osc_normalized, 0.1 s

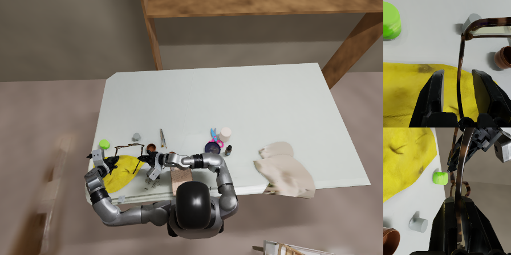R 228 247 146, 18 93 -31, 8 30 95, 5. L 253 384 99, 75 -22 -62, -1 -95 31, 27. Camera -90 7 1048, 47 0 -88, -2 -100 -1

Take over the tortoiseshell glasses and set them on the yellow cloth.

[0.000, 0.000, 0.000, 0.000, 0.000, 0.000, 1.00, 0.001, -0.002, 0.001, 0.000, 0.000, 0.000, 0.36]
